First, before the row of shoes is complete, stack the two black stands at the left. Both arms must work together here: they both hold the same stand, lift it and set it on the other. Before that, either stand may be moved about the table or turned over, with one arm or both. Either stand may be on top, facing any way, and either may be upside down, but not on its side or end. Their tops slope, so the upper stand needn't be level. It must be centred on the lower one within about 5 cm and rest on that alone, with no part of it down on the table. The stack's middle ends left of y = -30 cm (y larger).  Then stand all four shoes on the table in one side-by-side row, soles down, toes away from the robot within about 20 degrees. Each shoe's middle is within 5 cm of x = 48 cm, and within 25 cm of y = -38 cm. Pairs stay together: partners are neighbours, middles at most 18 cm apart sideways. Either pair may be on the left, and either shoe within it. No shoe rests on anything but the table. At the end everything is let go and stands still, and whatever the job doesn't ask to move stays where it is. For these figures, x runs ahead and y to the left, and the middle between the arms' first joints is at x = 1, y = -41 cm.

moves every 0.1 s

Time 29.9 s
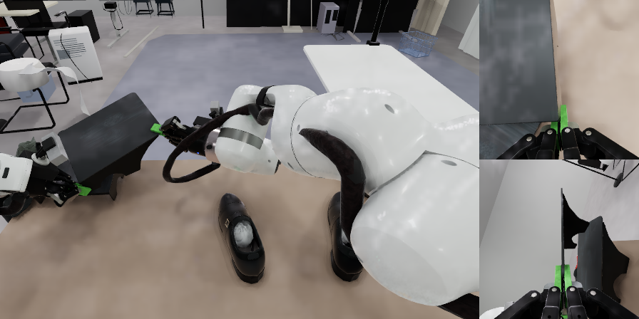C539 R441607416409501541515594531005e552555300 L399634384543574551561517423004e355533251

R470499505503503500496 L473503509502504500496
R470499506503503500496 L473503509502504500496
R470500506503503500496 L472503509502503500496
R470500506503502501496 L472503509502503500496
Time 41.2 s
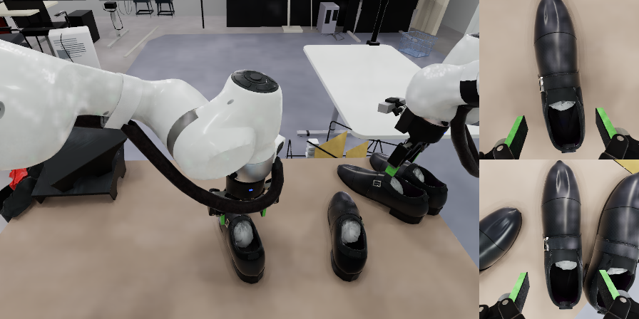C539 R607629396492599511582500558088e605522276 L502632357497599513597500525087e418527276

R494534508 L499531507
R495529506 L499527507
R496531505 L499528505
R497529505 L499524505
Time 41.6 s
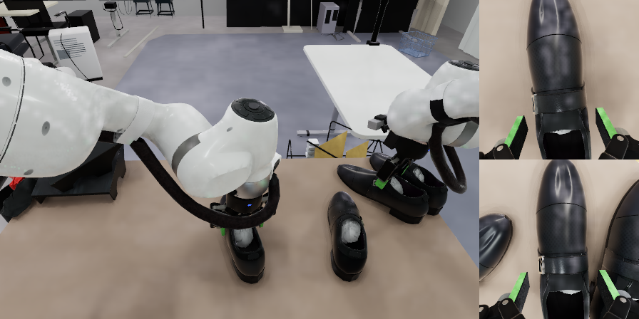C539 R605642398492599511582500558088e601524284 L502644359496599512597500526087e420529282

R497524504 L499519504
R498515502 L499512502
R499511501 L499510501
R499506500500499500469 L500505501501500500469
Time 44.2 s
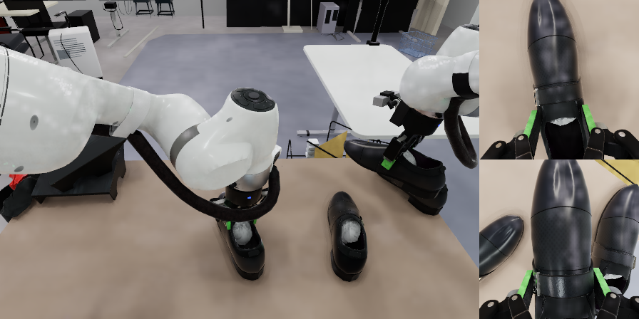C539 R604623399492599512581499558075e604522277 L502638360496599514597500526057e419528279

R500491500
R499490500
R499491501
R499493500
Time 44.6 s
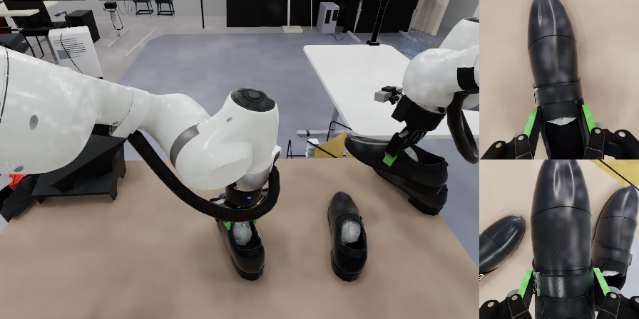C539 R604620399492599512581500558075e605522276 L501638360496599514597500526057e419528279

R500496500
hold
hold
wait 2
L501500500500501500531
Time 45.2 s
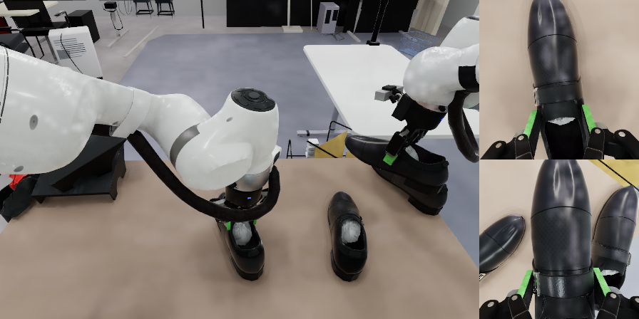C539 R604620399492599512581500558075e605522276 L501638360496599514597500526058e419528279

L501500500500501500531
L501500501500500499528
L502498503500500499519
L500499502500500500509
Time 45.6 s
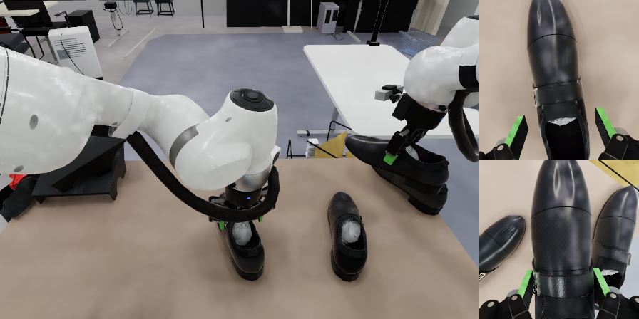C539 R604620399492599512581500558075e605522276 L501638360496599513597500526087e419528279

hold
hold
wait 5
L499509501500498500500
L498519503500495500500
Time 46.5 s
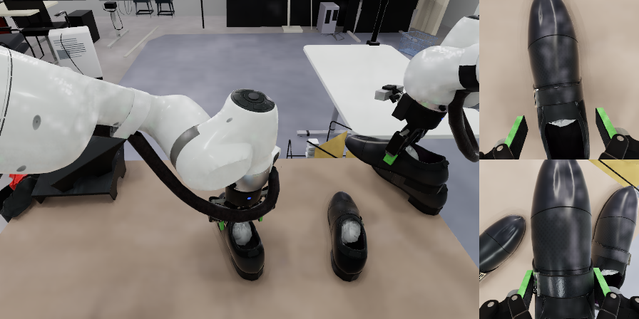C539 R604620399492599512581500558075e605522276 L501640360496599513596501528087e419529280

L498525504500497500500
L499523504
L500515502
L500510500
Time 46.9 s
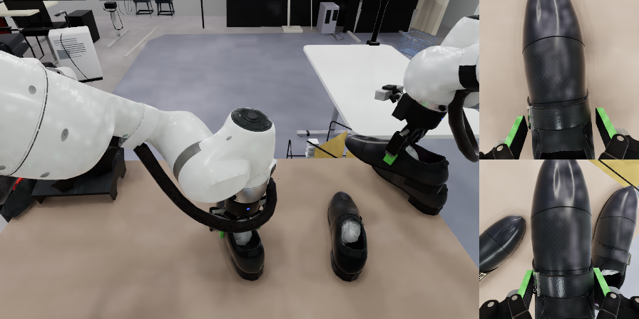C539 R604620399492599512581500558075e605522276 L501648361495599513596501529087e421531284

L500505499500500499469
L500501500500500499469
L500500500500500499472
L500499499500500500482
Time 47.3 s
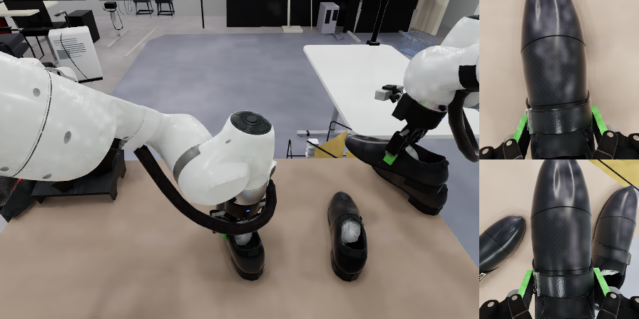C539 R604620399492599512581500558075e605522276 L501649361496599513596500529075e421531284

L500499499500500500482
L500499499500500500482
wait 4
L500477500
L500455501
L499462500
L500489499
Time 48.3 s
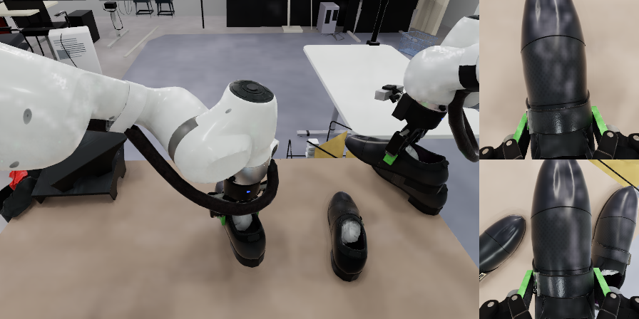C539 R604620399492599512581500558075e605522276 L500636361495599513596501529075e419528279

L501511500
L502505503
L500496503
L500498501
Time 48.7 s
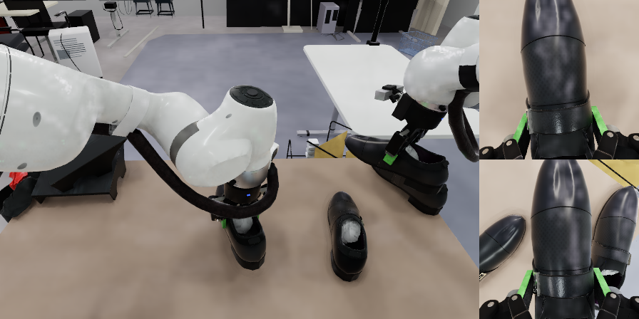C539 R604620399492599512581500558075e605522276 L501638361496599513596500529075e419528280

hold
hold
hold
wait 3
R487500495500503500490 L494500501500501500490
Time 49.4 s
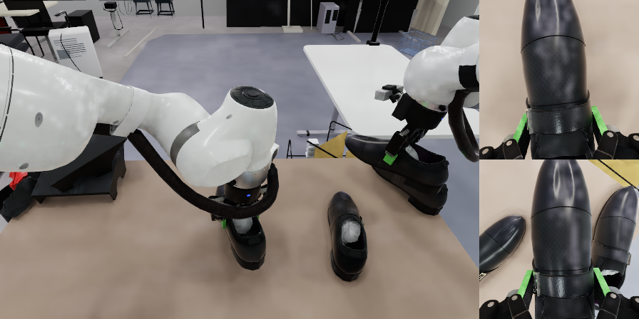C539 R604620399492599512582500558075e605521275 L501638361496599513596500529075e419528280

R473500491500505500490 L488500501500502500490
R465500487500506500490 L484499501500503500490
R469501489500507500490 L485499499
R473501489500507499490 L487499499500502499490
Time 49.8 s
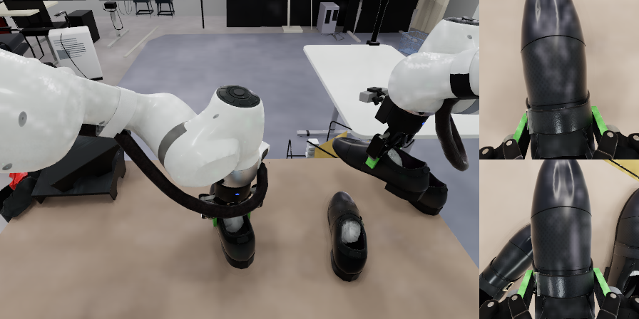C539 R591620394492599511587501550075e605521272 L495638362496599513597501526075e417527277

R470500489501506499490 L486500499500503499490
R468500489501506499490 L485500499500503499490
R470501489501506499490 L486499499500503500490
R471501490500507499490 L487499500
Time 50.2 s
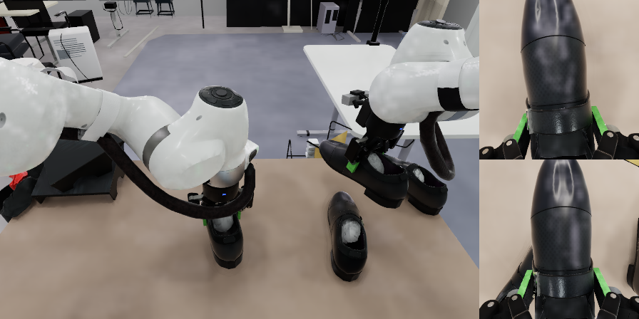C539 R577620389494599512591501542075e605520269 L489638362496599514598500522075e415525274

R469501489500507500490 L486500500499502500490
R470500489500506500490 L485500500499503499490
R471500489501506499490 L486500500500503499490
R470500489501506499490 L486499499
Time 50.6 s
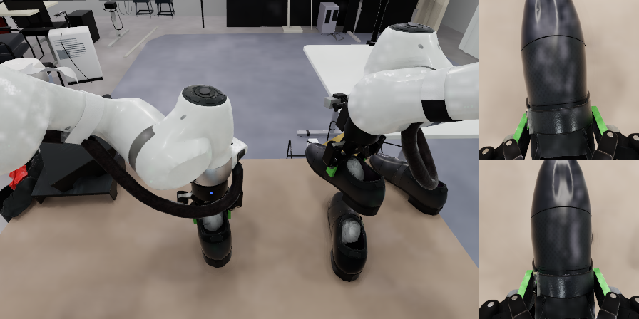C539 R564620384495599513594501534075e603520267 L484638363497599514598500519075e413524272

R469500489501506499490 L486500499500502500490
R470500489500507499490 L486500500500503500490
R470500490501507499490 L486500500500503499490
R470501490500506499490 L486499499500503499490
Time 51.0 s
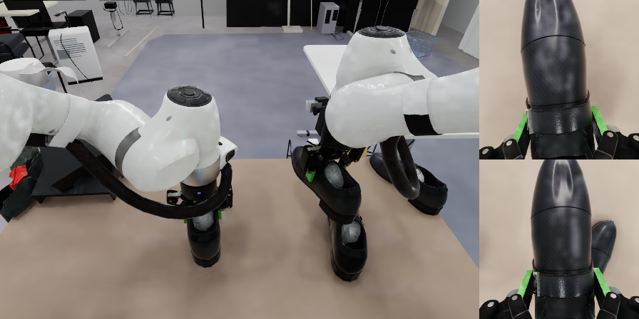C539 R551620379496599513597500525075e601520266 L478638364498599514599500515075e412523270

R469501491500506500490 L486499499
R469501491500506500490 L486499500499502500490
R470500490501507499490 L487500500499503500490
R470500489501507499490 L486500500500503500490
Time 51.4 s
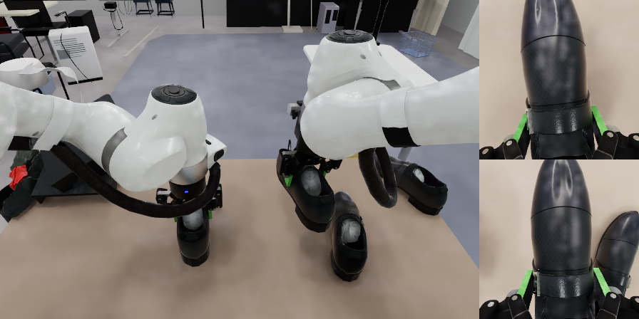C539 R538620374497599514599501515075e599520267 L472638364498599514599501511075e410523267

R469500490500506499490 L485499499500503499490
R469501491500506499490 L486499499
R470501491500506499490 L486500500500502499490
R473505492500506500490 L487500500500503500490
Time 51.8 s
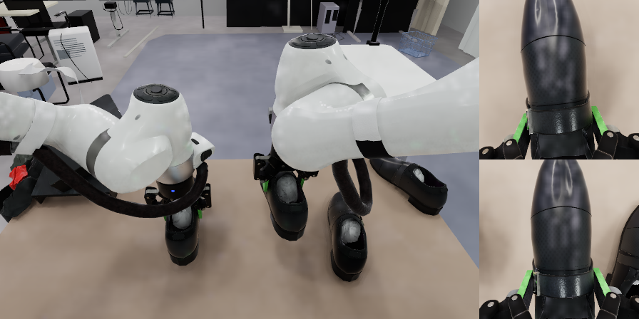C539 R524620370499599514600500507075e595521269 L466638365499599514600500507075e408522265

R478508493500507500490 L487500499
R484516496500504499490 L486499500500502500490
R487522497 L486500500500503500490
R494529500 L486508499500503499490
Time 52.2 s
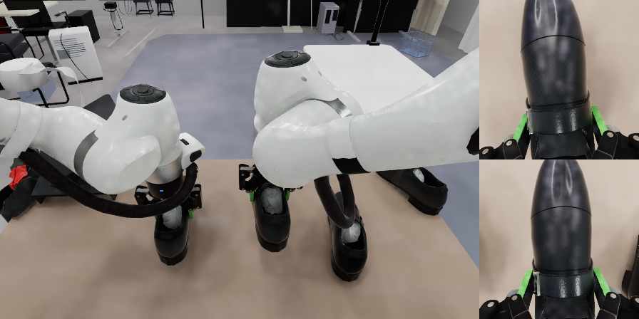C539 R518627367500599513600500502075e591522272 L461638365499599514600501504075e407522264

R499532502 L486515499500503499490
R501532501 L492521499
R500527501 L499520500
R500520501 L502516501
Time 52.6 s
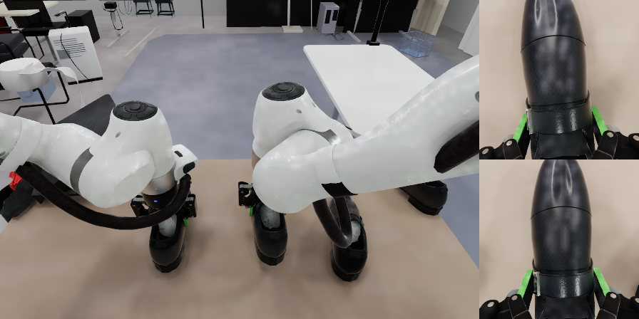C539 R518639367500599513600500502075e587523276 L458646365500599514600500501075e408522266

R500515502 L500509500
R501513501 L499504499
R501513501 L499502500
R500510501 L499503500
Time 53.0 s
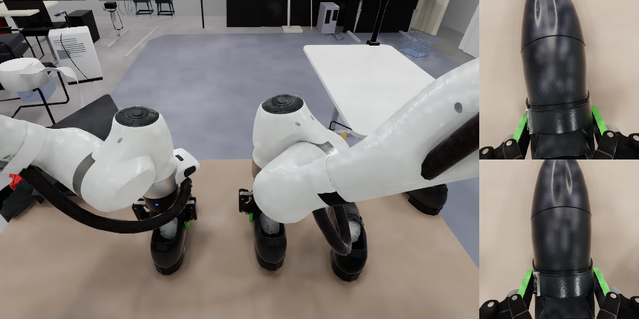C539 R518645367500599513600500502075e586524278 L458648365500599514600500501075e408522267

R500508501 L499503500
R500506501 L499503499
R500507501 L499501499500499500514
R500508501 L500500500500499500513
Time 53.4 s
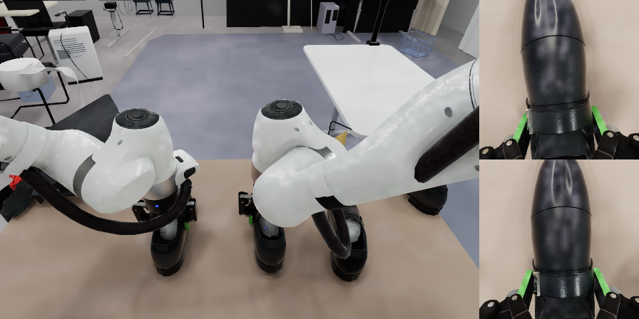C539 R518647368500599513600500502075e585525279 L458649365500599514600500502078e408523268

R500508501 L500499500500500500513
R500504500 L499500499500500500505
L499502498
hold
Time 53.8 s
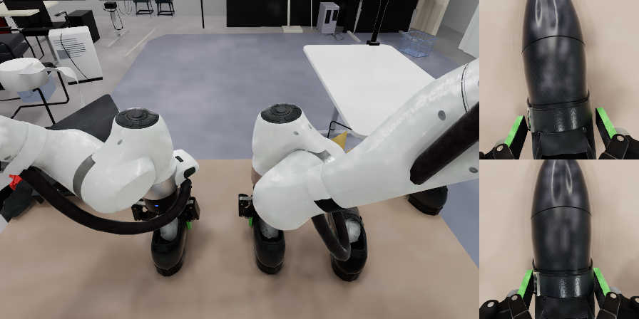C539 R518648368500599513600500502075e584525280 L458649365500599514600500502087e408523268

hold
hold
R500500500501500500514
R500500500501500500513 L500499500
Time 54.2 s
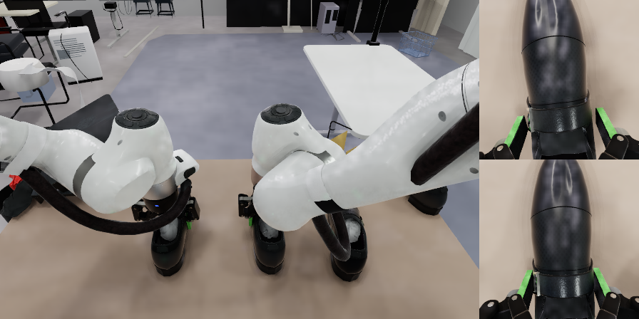C539 R518648368500599514600500502079e584525280 L458649365500599514600500502087e408522267

R501500500500500500513 L500484500
R501501499500500500506 L500469500
L500460499
L500475498
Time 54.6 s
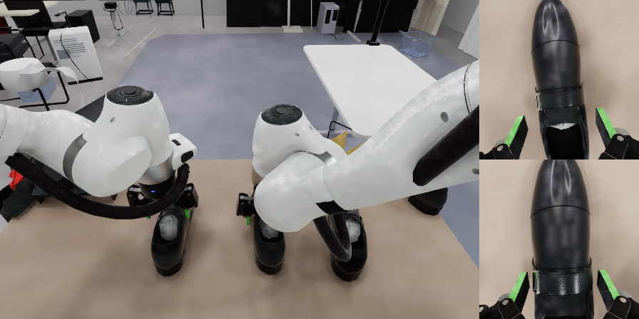C539 R518648368500599514600500502088e585525279 L458637365500599515600500502087e406521261

R500477500 L503476499
R500453501 L506466500
R503446499 L514466498500501500500
R504459499 L519484495501502500500
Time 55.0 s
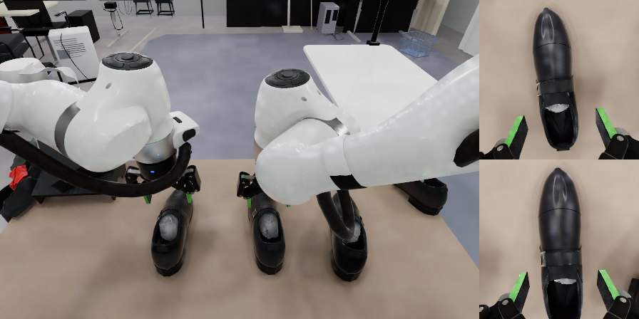C539 R519631368500599515600500502088e590522273 L462625364500599515600500501087e405521256

R503479501 L520502497
R512484505 L524502499502501500500
R522487507499498500500 L529498499502502501500
R530493510 L536501496502502501500
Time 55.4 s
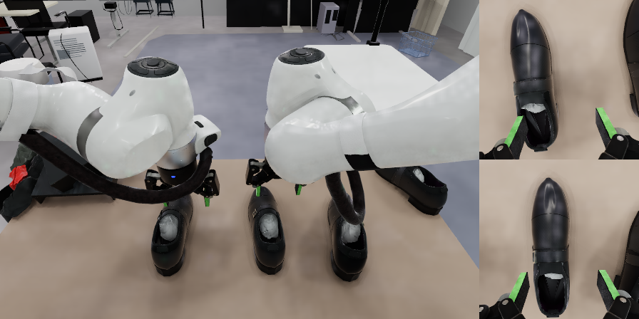C539 R525624371500599514600500503088e593521271 L473625362501598518600499499087e407521259

R530499510499498500500 L535502497502502500500
R530501510500497500500 L533501498503502500500
R531500511 L533501497503502500500
R531499511500498501500 L534501497503502500500
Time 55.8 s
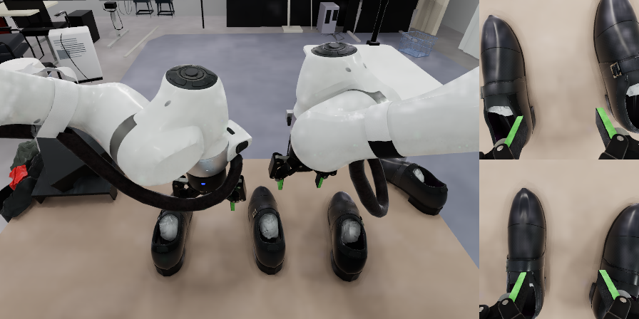C539 R538624376499599514600500506088e597521269 L487625361502598521600499495087e410522263

R530499510500497500500 L534501498502502500500
R530499511500497500500 L534501498502502500500
R531499511500497501500 L534501498502502500500
R531500511 L534501498503502500500
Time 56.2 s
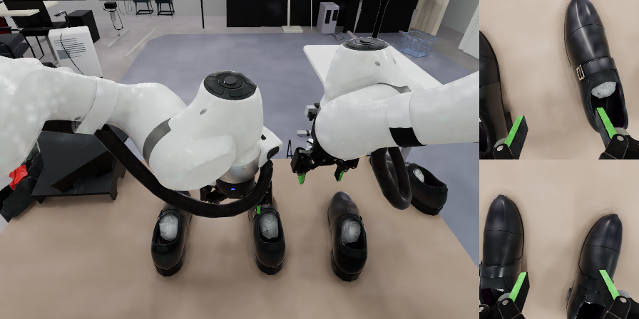C539 R552624381499599514599500510088e600520269 L502626359503597525600499492087e415524268

R530500511500498500500 L534501497503501500500
R529500510500497500500 L534501497503501500500
R530499511 L534501498502502501500
R531499512500498500500 L534500498502502501500
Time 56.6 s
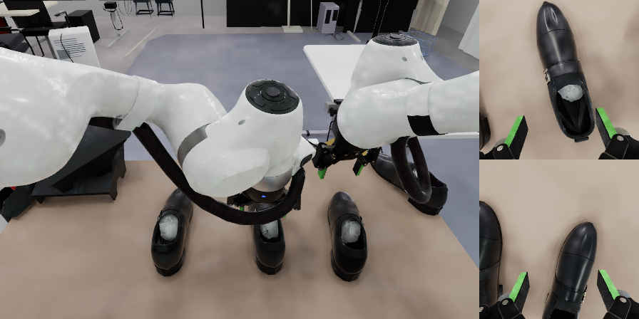C539 R565624385498599514599500513088e602520269 L516626357504596528599499489087e420526273

R530499512500497500500 L534500497502502500500
R529499512 L534501497503502500500
R530500512500498501500 L534501497503502500500
R530500512500497500500 L535501498
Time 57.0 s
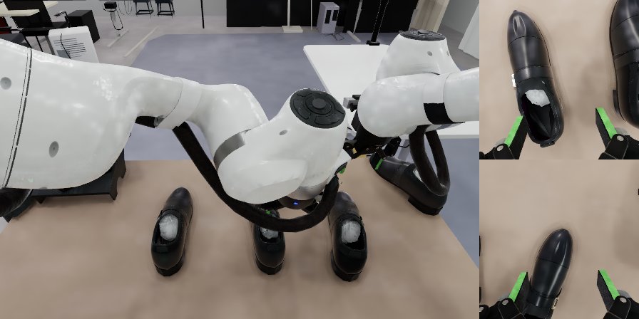C539 R578623390498599514599500517088e603520270 L530626355506595532599499486087e427530278

R529500512500497500500 L534500498502501500500
R530499513500497500500 L533500499503502500500
R530499512 L534501498503502500500
R530499511499498500500 L533501498503501501500e519517514
